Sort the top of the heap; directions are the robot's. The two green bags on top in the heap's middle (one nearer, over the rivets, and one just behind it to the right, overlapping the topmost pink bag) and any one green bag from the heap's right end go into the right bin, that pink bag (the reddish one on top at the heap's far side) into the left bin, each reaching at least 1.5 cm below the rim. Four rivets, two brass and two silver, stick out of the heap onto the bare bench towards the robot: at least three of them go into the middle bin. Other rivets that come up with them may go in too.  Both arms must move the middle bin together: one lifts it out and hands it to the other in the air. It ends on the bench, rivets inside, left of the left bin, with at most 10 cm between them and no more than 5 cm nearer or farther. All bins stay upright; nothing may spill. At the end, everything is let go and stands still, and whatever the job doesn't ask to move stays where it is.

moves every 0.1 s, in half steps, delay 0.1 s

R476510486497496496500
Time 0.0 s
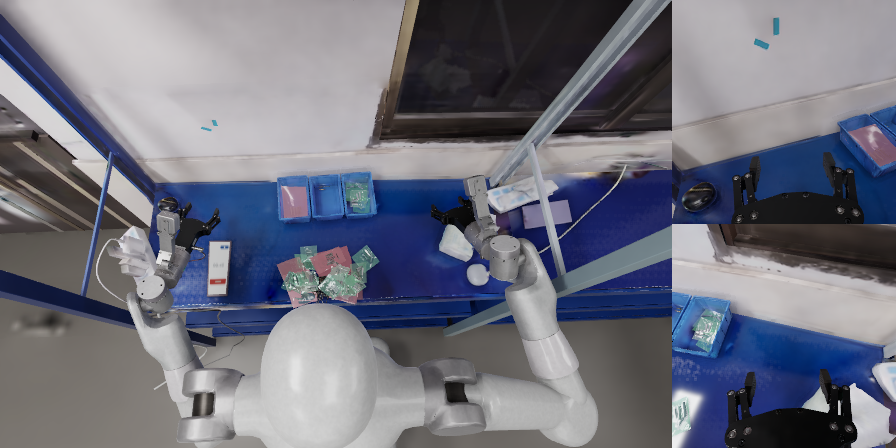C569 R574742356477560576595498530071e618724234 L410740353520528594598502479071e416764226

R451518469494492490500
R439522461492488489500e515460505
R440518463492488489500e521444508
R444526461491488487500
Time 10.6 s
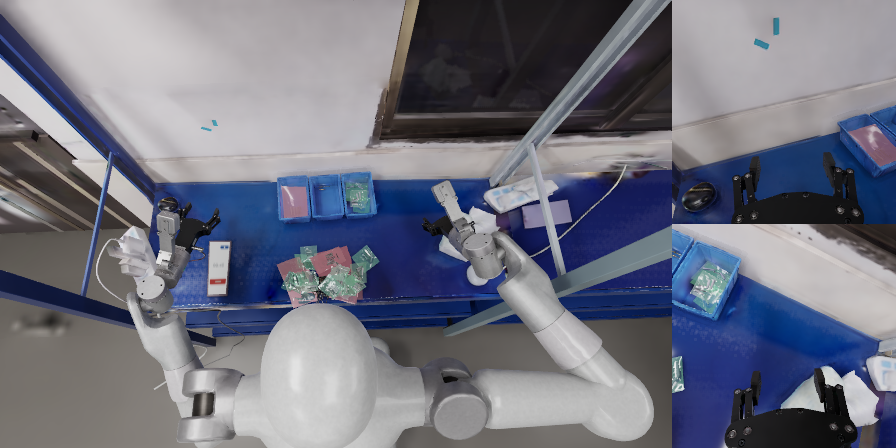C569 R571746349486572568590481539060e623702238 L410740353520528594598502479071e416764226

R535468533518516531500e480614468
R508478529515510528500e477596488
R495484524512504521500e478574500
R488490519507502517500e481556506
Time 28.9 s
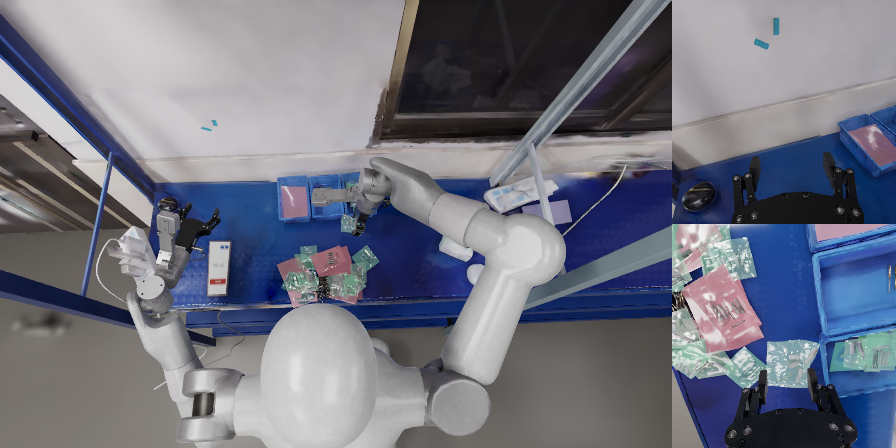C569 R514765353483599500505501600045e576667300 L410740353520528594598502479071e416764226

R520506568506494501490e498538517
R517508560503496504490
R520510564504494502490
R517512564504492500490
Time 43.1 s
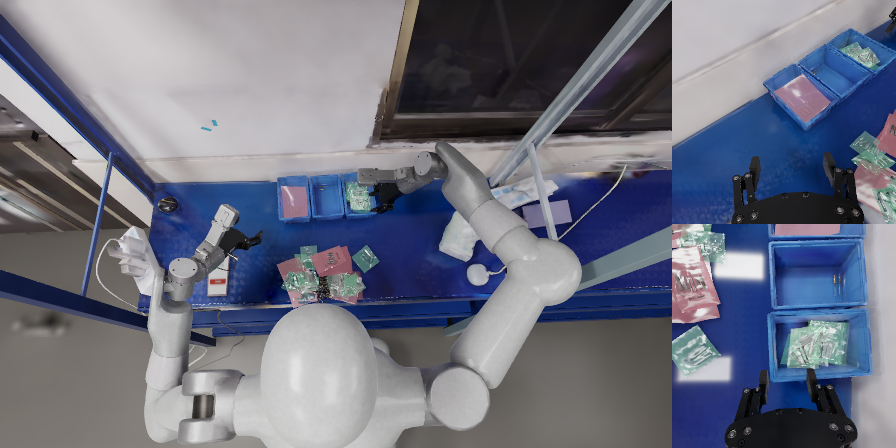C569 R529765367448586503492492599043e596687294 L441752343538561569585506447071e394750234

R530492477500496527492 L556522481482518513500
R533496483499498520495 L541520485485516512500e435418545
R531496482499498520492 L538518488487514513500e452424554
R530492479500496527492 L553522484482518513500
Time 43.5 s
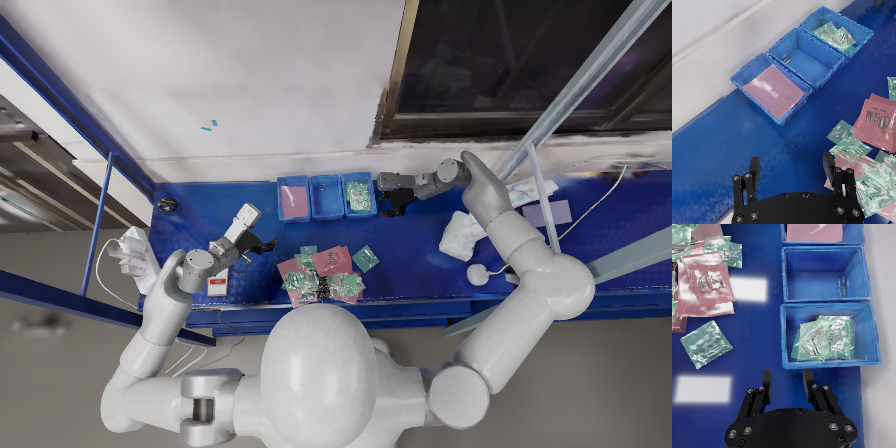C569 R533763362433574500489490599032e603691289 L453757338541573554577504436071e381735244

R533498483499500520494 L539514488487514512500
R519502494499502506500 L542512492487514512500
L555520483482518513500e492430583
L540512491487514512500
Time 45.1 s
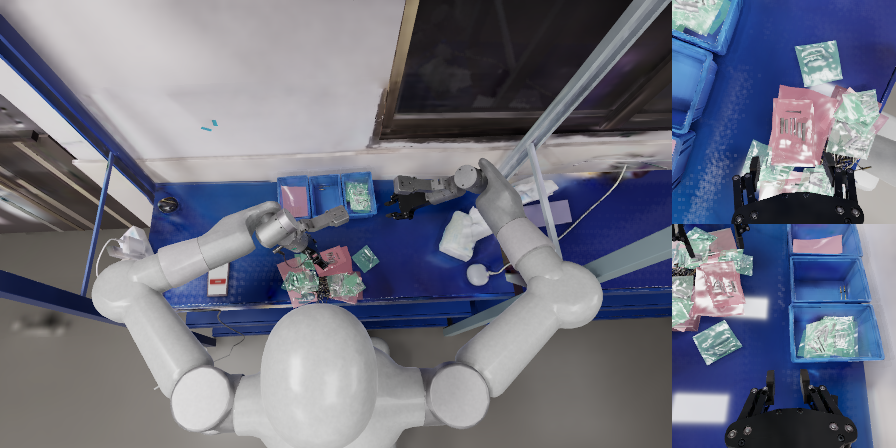C569 R537763360429570500490490599028e605691287 L488772330532595505547489412071e397700292

L523514503494508504500
L518510505496506504500e529462522
Re496488503 L513508502496504504500e529452519
Re496486503 L508504506497504505500
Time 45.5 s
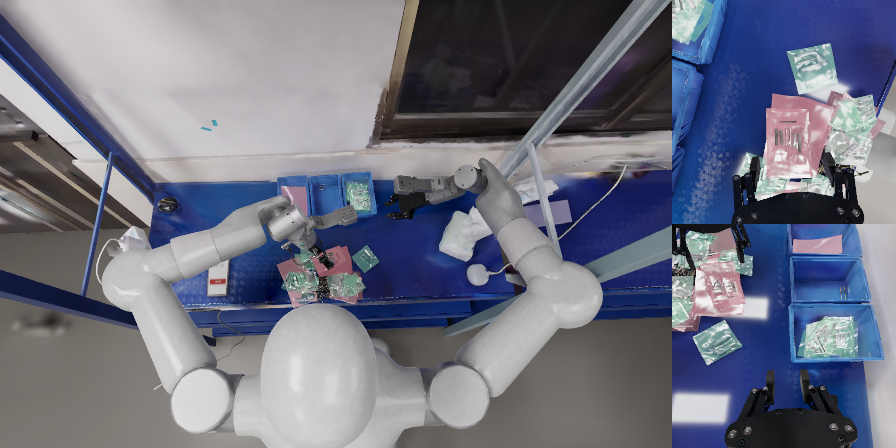C569 R537763360429570500490490599028e605691287 L492774330530595500544487411071e402698296

L509508504496504503500
L512508504496504503500
L510508503e528460512
L506504501e521460508
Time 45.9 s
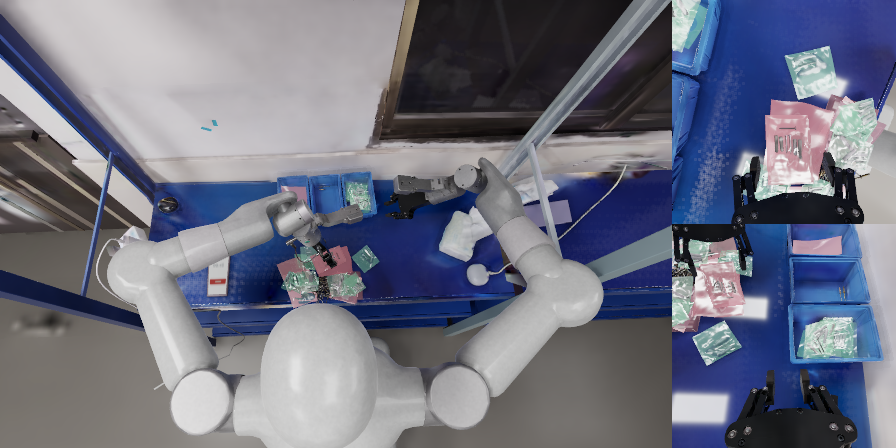C569 R537763360429571500490490599028e604689287 L495775330529596497542485410071e406693298

L495498506
L496500503
hold
hold
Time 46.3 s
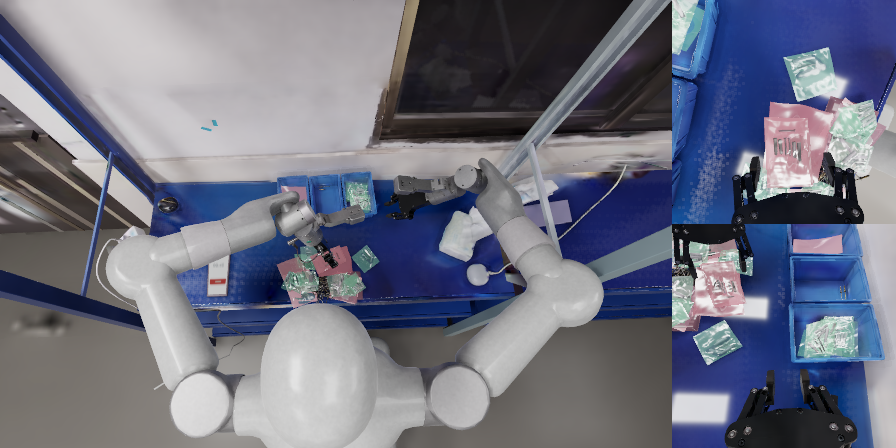C569 R537763360429570500490490599028e604689287 L494775331528596497542485410071e408690299

hold
L501516498499502502500
L499532497
L502540492
L500542491e513488504
L501534494e517480506
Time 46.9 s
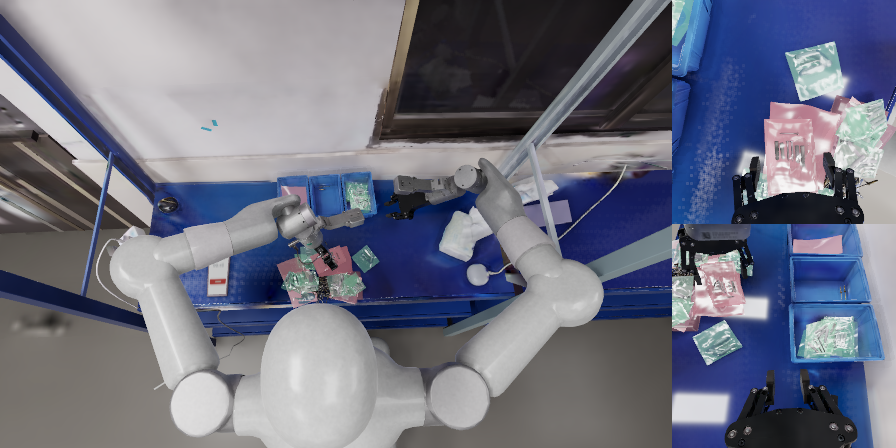C569 R537763360429570500490490599028e604689287 L494783330528596497541485410071e409691300

L496526498
L501512498500502500474
L501506498500502500474
L500502500500500500482
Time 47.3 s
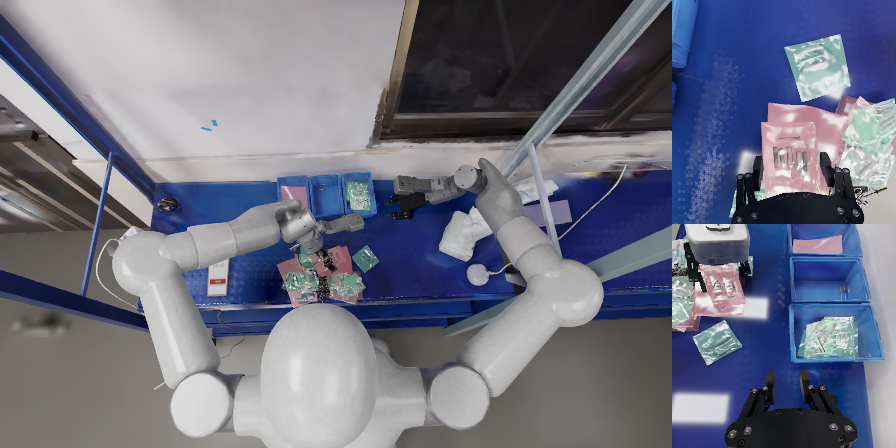C569 R537763360429570500490490599028e604689287 L494785330527596497541485410058e411690300

L500500500500500500487
L501500498500500500488
L501500498500500500488
L502476496
L501450494
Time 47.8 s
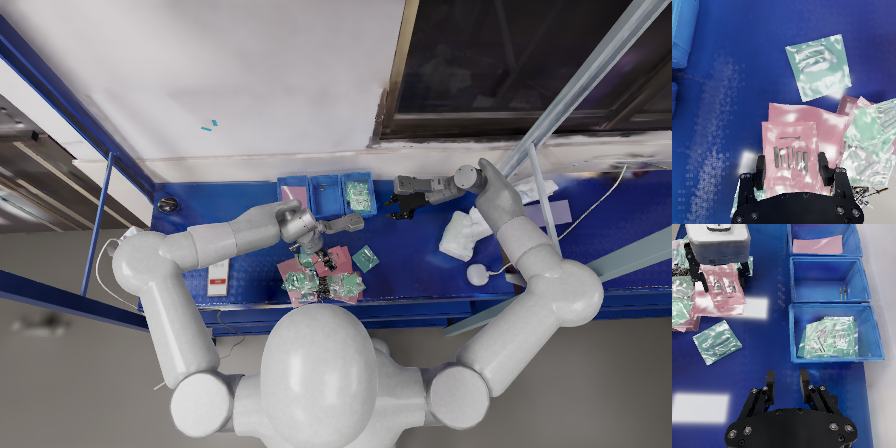C569 R537763360429570500490490599028e604689287 L494785329527596496541485410058e411688300

L501434498e496444489
L501432498e499436488
L496430512504492500490
L495428520506486501490
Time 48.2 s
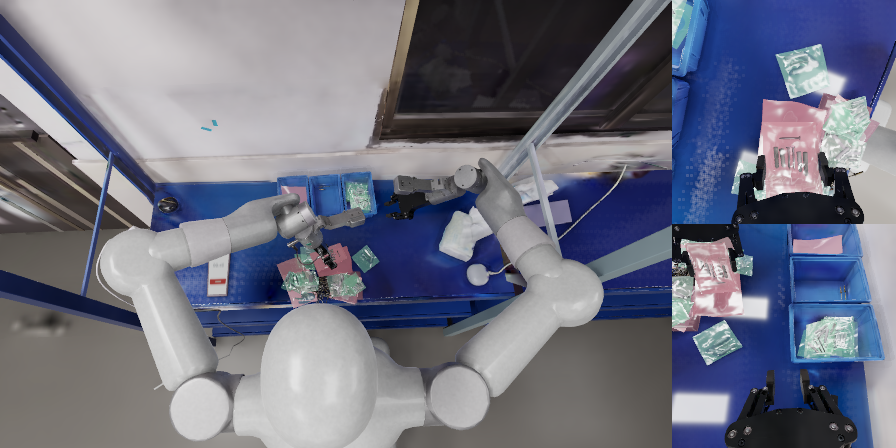C569 R537763360429570500490490599028e604689287 L494772328527596497543485411058e410680298

L495454518504490500490
L499482506e503478495
Le504486497
hold
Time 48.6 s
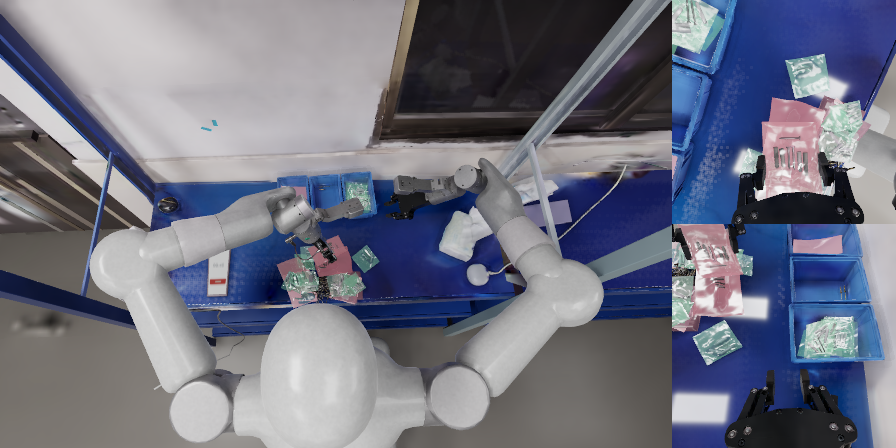C569 R537763360429570500490490599028e604689287 L493766331528596500547487413058e409676296

hold
hold
L490500520504486500490
L478500540509470500490
L469500549511464501490
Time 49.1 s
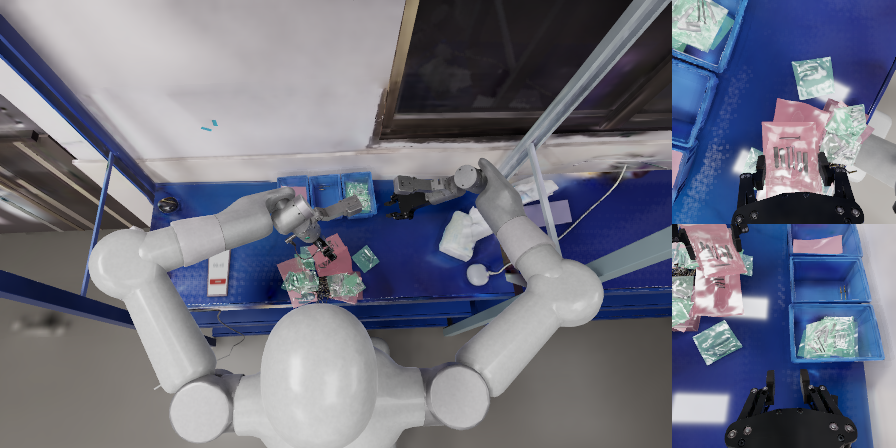C569 R537763360429570500490490599028e604689287 L492766335527596506556489418058e409675296

L469502549509464500490
L469502549509466500490
L468502551511466501490e495492493
L468500551512464499490
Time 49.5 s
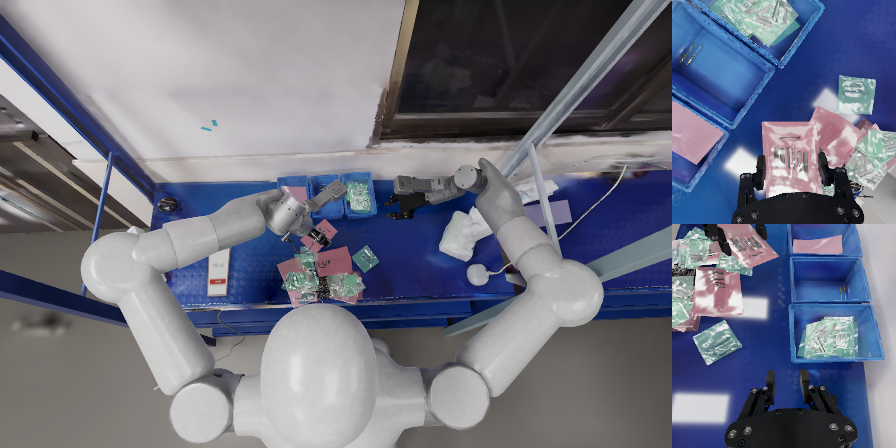C569 R537763360429570500490490599028e604689287 L486766344524595519574494433058e407674294

L468500551510464498490
L469502549509464500490
L468502551511464501490
L469502549509466500490e488534505
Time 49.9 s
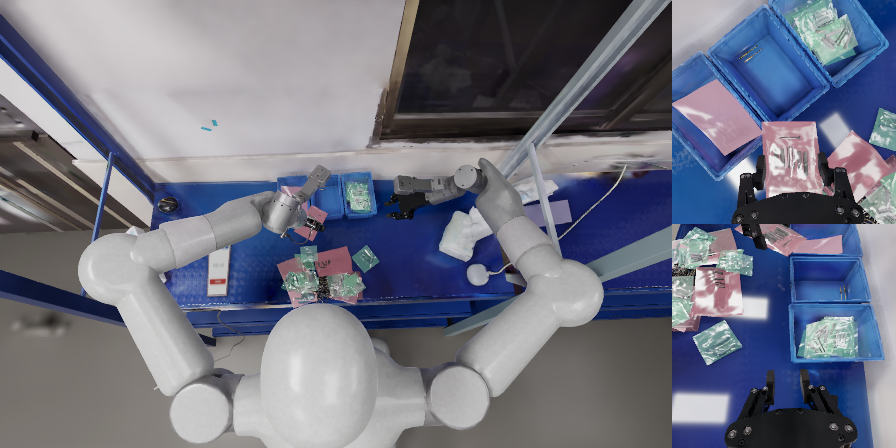C569 R537763360429570500490490599028e604689287 L479766356517593533590499457058e406675294

L470502547509464500490e486546506
L472504546508464497490
L474502547508466497490
L471502548510464498490e495560511
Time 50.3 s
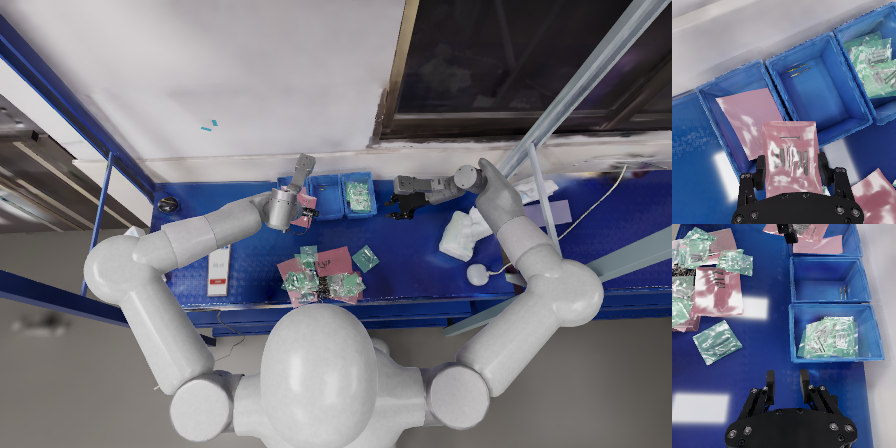C569 R537763360429570500490490599028e604689287 L473766365508591542598501478058e405681296

L473506545508464497490
L475510541508464497490
L478510540509464500490e513550513
L489510521504480500490e507548508
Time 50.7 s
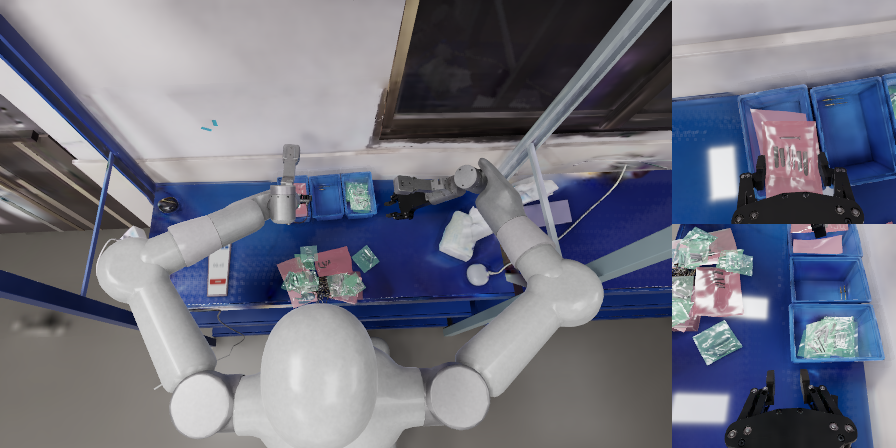C569 R537763360429570500490490599028e604689287 L467767374497587549600501505058e405690297

L498524508501492498490
L496528507
L495528506
L496524504e498538499
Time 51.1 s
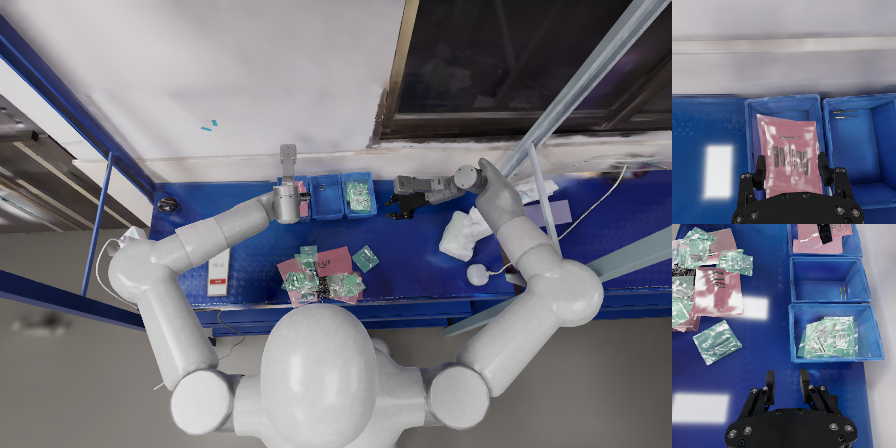C569 R537763360429570500490490599028e604689287 L467772376496587549600500508058e406697298

L496518504500498500490e499542497
L499520502
L496516504500496500490
L496514504
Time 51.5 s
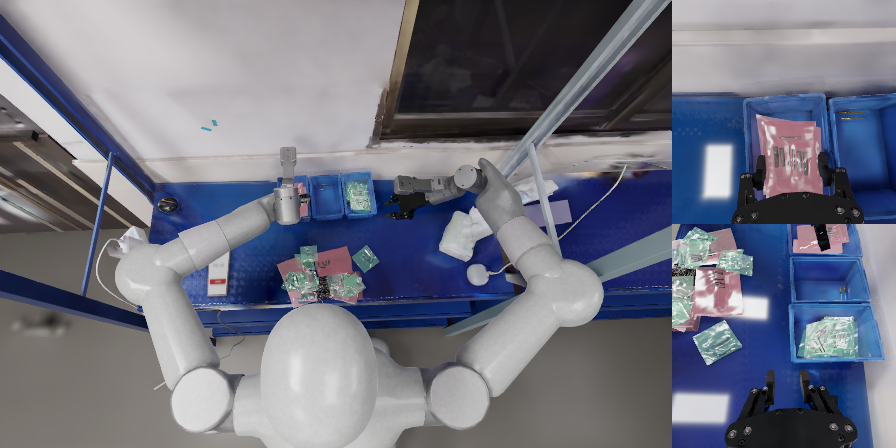C569 R537763360429570500490490599028e604689287 L466775377495587549600500510058e406702298

L499512502
L498508504500500500514e497522496
L499506502e497524496
L500506500
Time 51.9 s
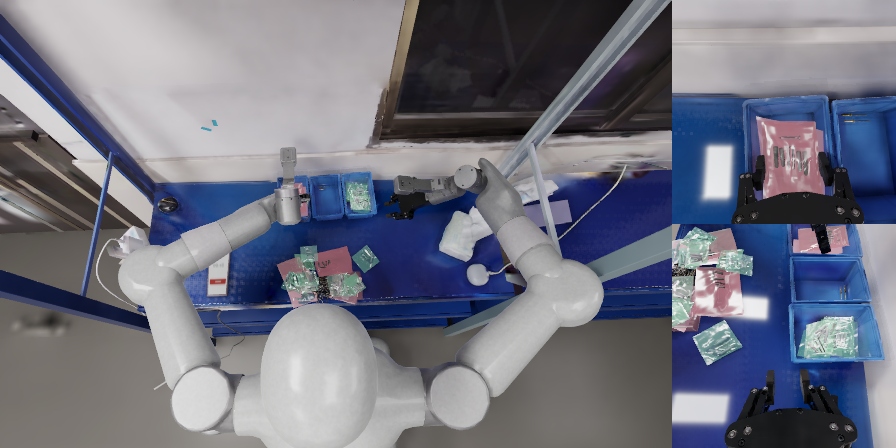C569 R537763360429570500490490599028e604689287 L466776377495587549600500510066e407704298

L498504499500500500495
L496502498500500500495
L496502500
hold
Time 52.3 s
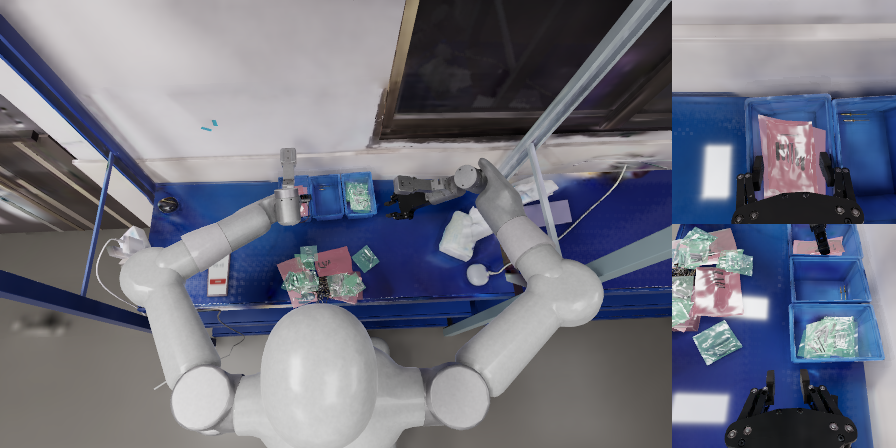C569 R537763360429570500490490599028e604689287 L466777377495587549600500510062e406704298

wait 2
L500470500
L500438500
L509446487501514503492
L514478467499530506492
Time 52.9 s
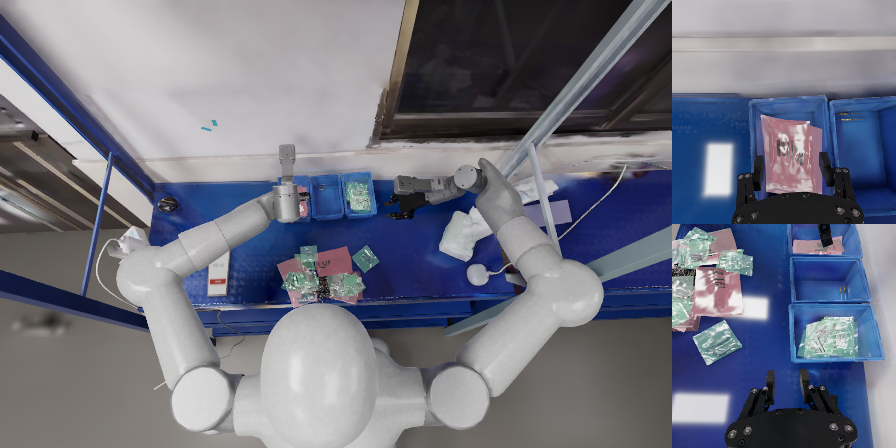C569 R537763360429570500490490599028e604689287 L467769374497587549600502503058e404702297

L514502454497538510488e474502485
L513502455497538510492e477502484
L516502454496538509494
L513502455497536510500
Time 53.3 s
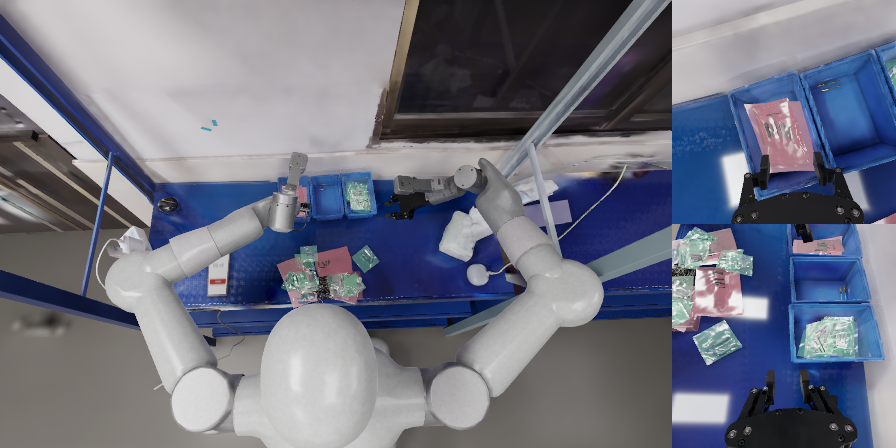C569 R537763360429570500490490599028e604689287 L470770366503588547597508478048e400701295

L513500457497536510492
L514502454497538510493
L513500455497538510488
L514502454496538509491
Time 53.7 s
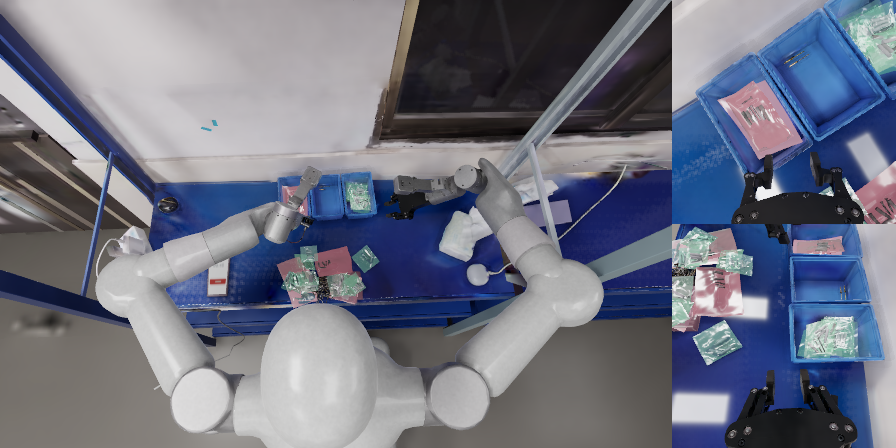C569 R537763360429570500490490599028e604689287 L473771356510590542585514450037e397699292

L513500455497536510487
L513502455497536510492
L514502454497538510495
L513500455497536510500
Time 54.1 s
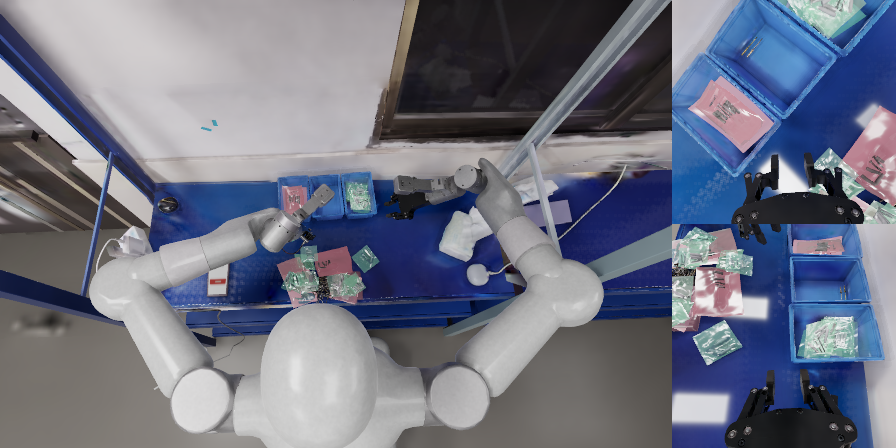C569 R537763360429570500490490599028e604689287 L476771346514592537567518429028e396697291

L513500455496536509500e498472499
L513500455496538509500e500462500
L511500456499538511500
L513500455497538510500
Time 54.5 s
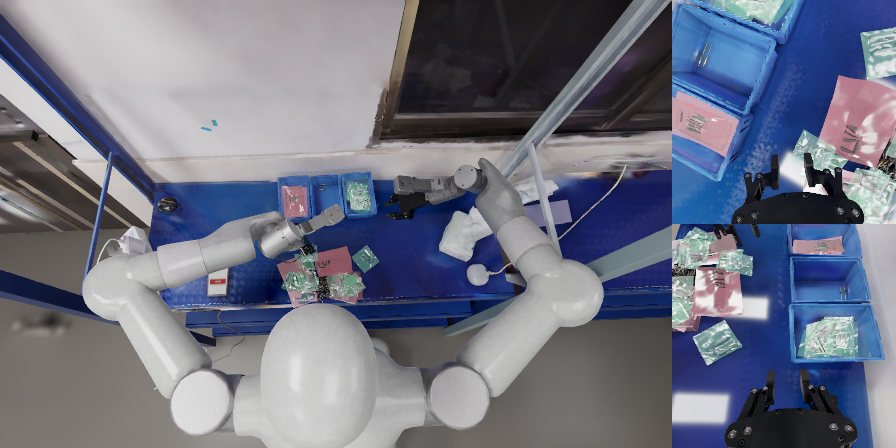C569 R537763360429570500490490599028e604689287 L478772338517593531548520414028e395693291

L514502454496538509500
L513500455497536510500e515446505
L515500452497536510500e523432507
L512498459499538511500
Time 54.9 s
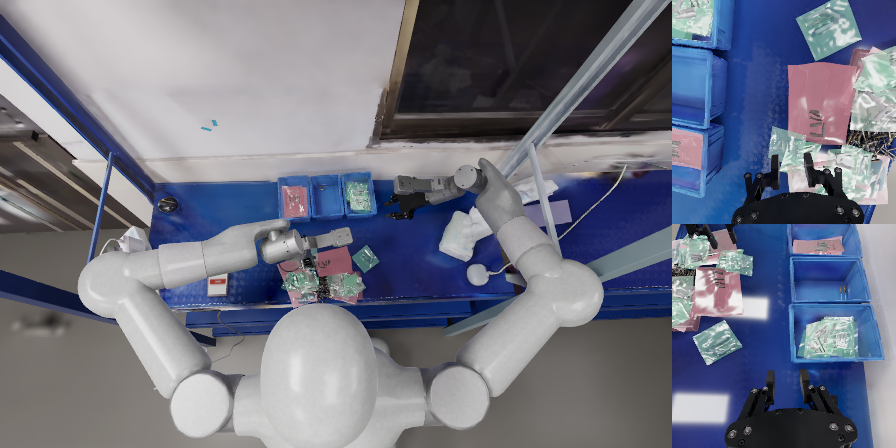C569 R537763360429570500490490599028e604689287 L482773329518595524522519404028e397687292

L511500456498538513500
L513500455496538512500
L516500454497538510500e538438505
L513500457497538510500e538438504
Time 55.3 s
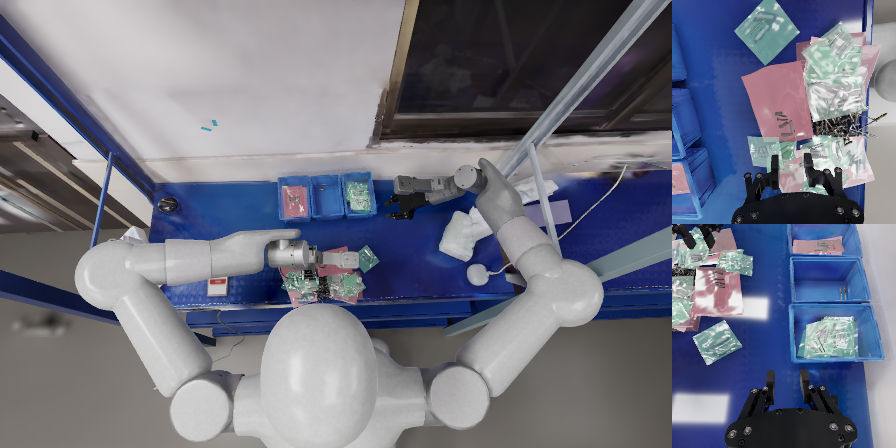C569 R537763360429570500490490599028e604689287 L485773319517597516494517402028e403677293

L510500458499538511500
L511502456497538510500
L513506453497538510500
L513506457497538510500
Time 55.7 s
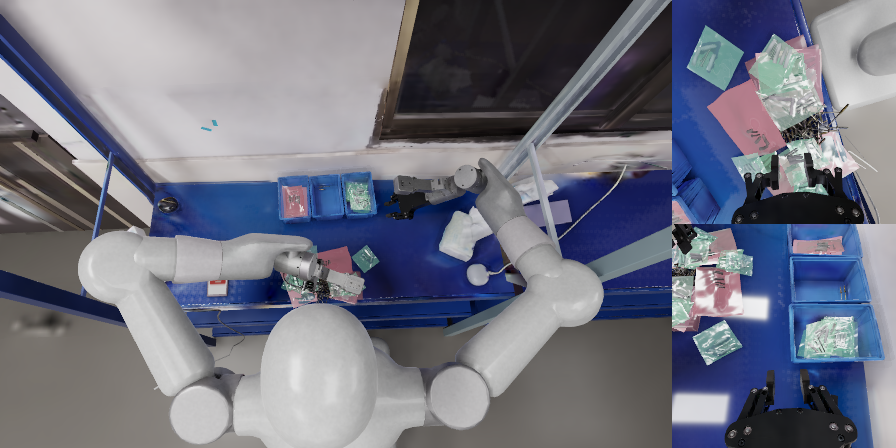C569 R537763360429570500490490599028e604689287 L487774310514599510467515407028e410669294

L513510457496538512500
L512512459496538512500
L512516459497538510500
L511518461497538510500
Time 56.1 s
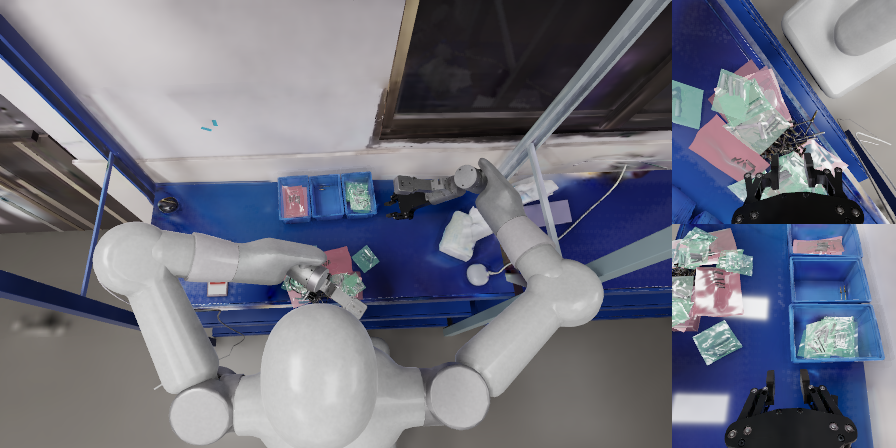C569 R537763360429570500490490599028e604689287 L490777301508600504439508421028e420665296

L509522464497536510500
L508520470498530508500
L505516478496524507500e526508511
L502508487498512504500e510510507
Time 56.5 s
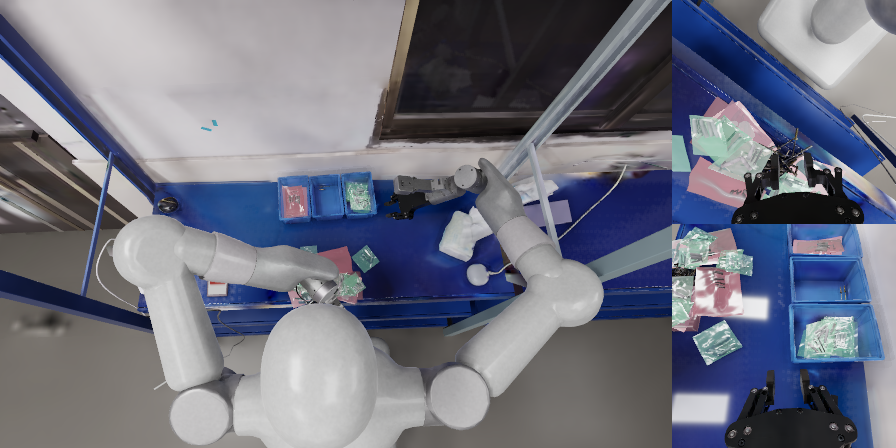C569 R537763360429570500490490599028e604689287 L490780296503600502425503434028e427664298

L505508489499510502500
L506510487499512502500
L505510485498514504500
L502510487498512504500
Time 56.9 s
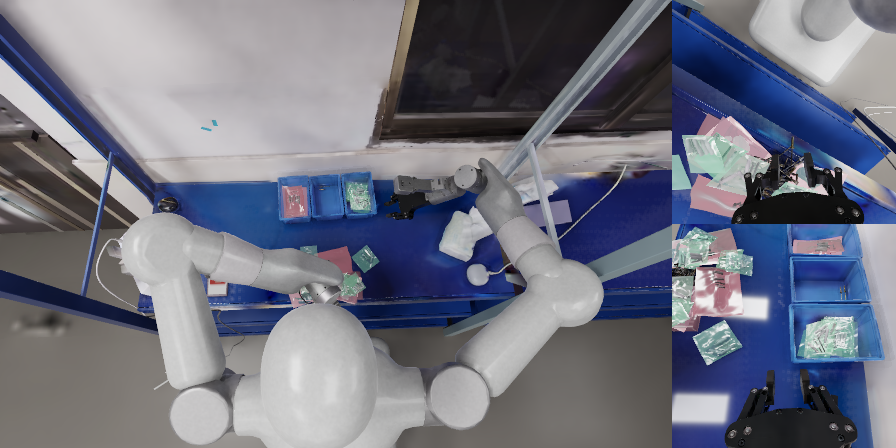C569 R537763360429570500490490599028e604689287 L492782294502600501420502440028e430665299

L504510488498512504500
L504510488498512504500e507516508
L502506492499508502500e500518509
L503502495
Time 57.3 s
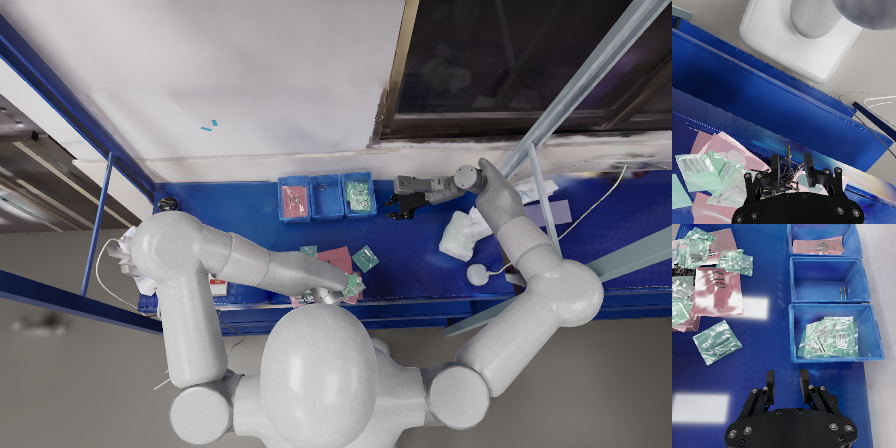C569 R537763360429570500490490599028e604689287 L492784292499600500416499446028e432666300

hold
hold
hold
L504518497500494500484
L504538496500488500484
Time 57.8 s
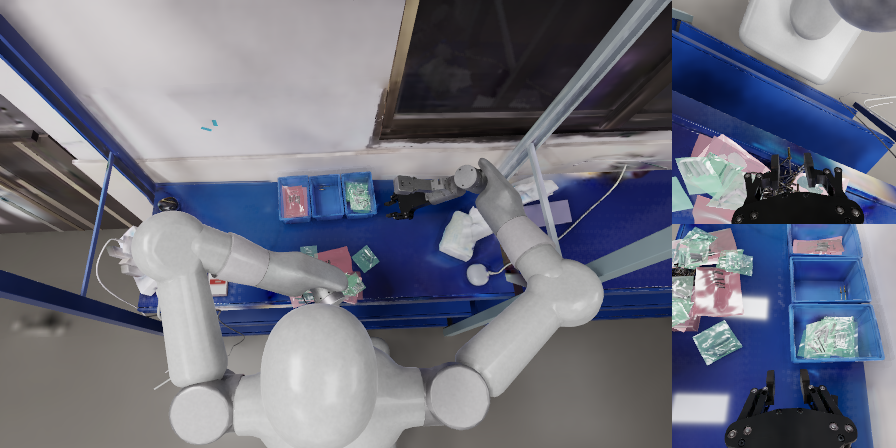C569 R537763360429570500490490599028e604689287 L492784292500600501417500445023e432669301

L503538495500492500489
L500528496e498536513
L498514499e492528507
L500506496
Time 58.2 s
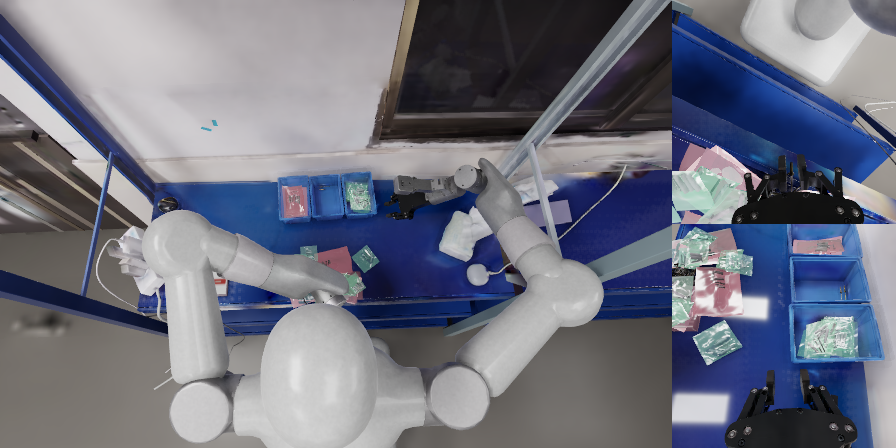C569 R537763360429570500490490599028e604689287 L492790291500600500419500442012e432674303

L502502501
hold
L502504501500500500488
L500504500500500500488
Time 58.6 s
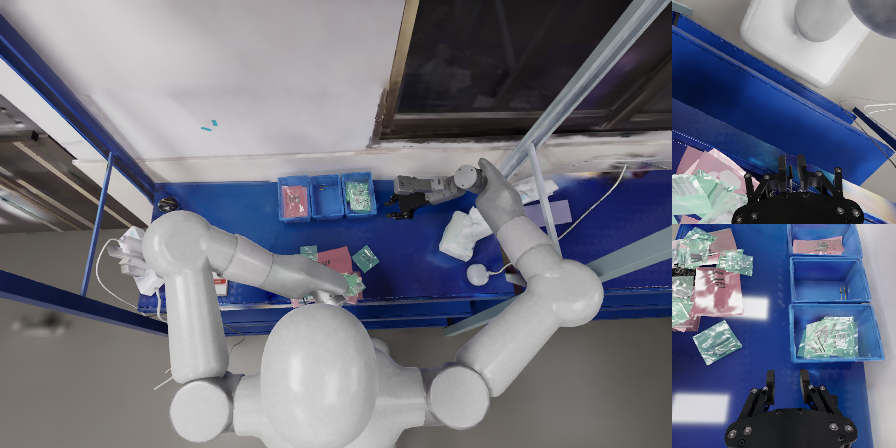C569 R537763360429570500490490599028e604689287 L493791291500600500419500442004e432676304

L500502500500500500495e494514504
Le492512503
L507492490
L512482486
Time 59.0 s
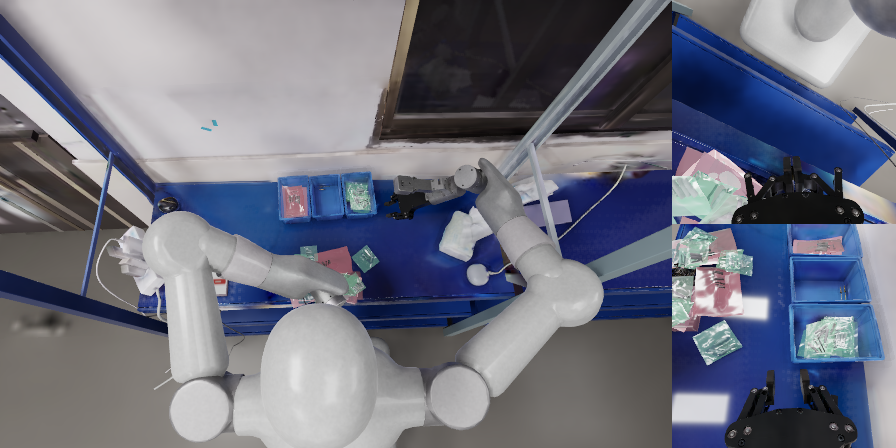C569 R537763360429570500490490599028e604689287 L493790290500600500419500441002e431675303

L511452496500498500499
L505428512501496498499
L497420537504486491499e437470478
L488422546504476487499e416482471
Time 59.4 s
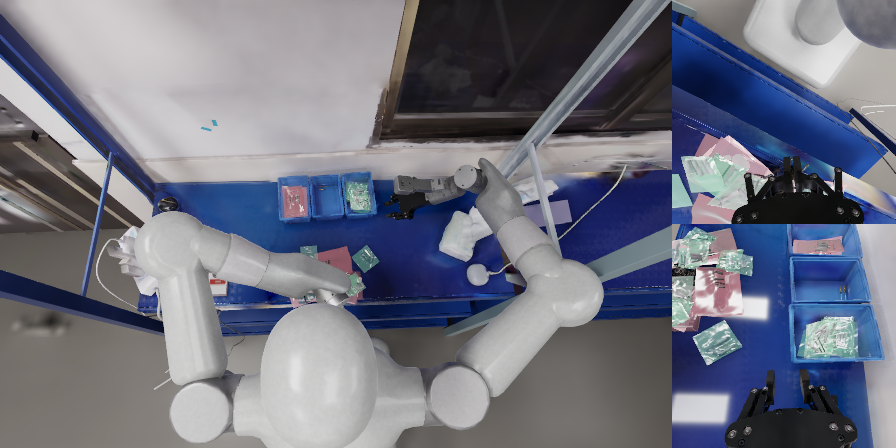C569 R537763360429570500490490599028e604689287 L493777293503600501423503436002e426671301

L491454531503482490499
L498482513502494496499
hold
hold
